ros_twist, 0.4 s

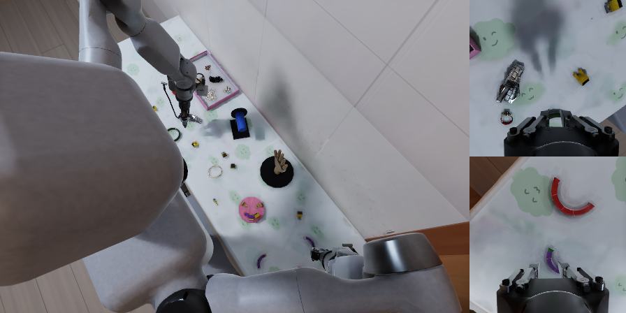R 394 -317 47, 18 19 -96, -74 67 0, 29. L 243 431 70, -22 -7 -97, -52 -83 18, 17. Camera 107 -174 1105, 21 31 -93, 83 -56 0

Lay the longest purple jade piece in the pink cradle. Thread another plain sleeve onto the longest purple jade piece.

right_twist: {linear: {x: 0.000, y: 0.000, z: 0.000}, angular: {x: 0.00, y: 0.00, z: 0.00}}
right_gripper: {position: 0.029}
left_twist: {linear: {x: -0.131, y: 0.405, z: -0.043}, angular: {x: 0.44, y: 0.08, z: 0.67}}
left_gripper: {position: 0.016}
